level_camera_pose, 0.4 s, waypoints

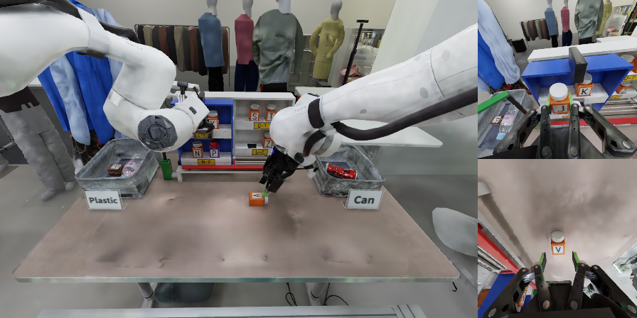R 98 486 550, -35 94 -2, 4 -1 -100, 63. L -156 294 673, -3 34 94, 100 0 3, 39. Camera 561, 1 55 83, 100 -2 0
R524621388465594498504499400063 L461574418497534594600500503039

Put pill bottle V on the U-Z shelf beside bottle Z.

R522632388465594499503500400063 L461575429497534594600500503000
